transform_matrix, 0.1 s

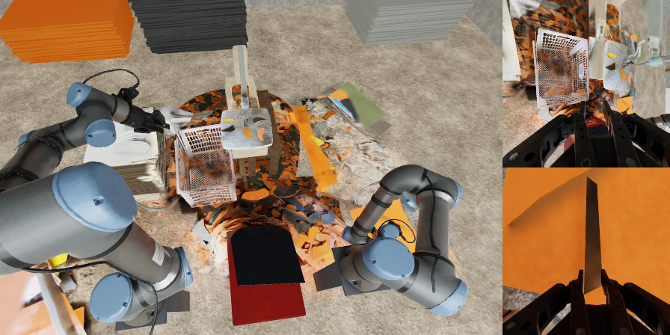R 180 -748 -501, 9 -26 -96, -95 -32 0, 30. L 576 281 195, 22 -52 -83, 1 -85 53, 31. Camera -74 17 934, 50 -6 -86, -13 -99 0
right matrix: 0.311 -0.946 0.093 0.180 -0.909 -0.324 -0.260 -0.748 0.276 -0.004 -0.961 -0.501; gripper: 0.030
left matrix: 0.974 0.007 0.225 0.576 0.125 -0.848 -0.515 0.281 0.187 0.530 -0.827 0.195; gripper: 0.031

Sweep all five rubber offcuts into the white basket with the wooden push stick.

right matrix: 0.309 -0.946 0.097 0.183 -0.909 -0.324 -0.263 -0.750 0.280 -0.007 -0.960 -0.500; gripper: 0.000
left matrix: 0.974 0.006 0.226 0.576 0.124 -0.847 -0.516 0.281 0.188 0.531 -0.826 0.195
